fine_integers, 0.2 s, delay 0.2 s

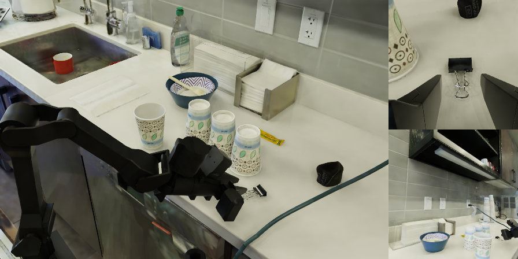R 422 -219 49, 88 -24 -42, -26 -96 0, 33. Camera -76 -648 659, 53 63 -57, 76 -64 0
42156,-21864,4906,25050,-3361,16094,3323

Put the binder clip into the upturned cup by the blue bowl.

43192,-22348,3761,25042,-3337,16086,3380
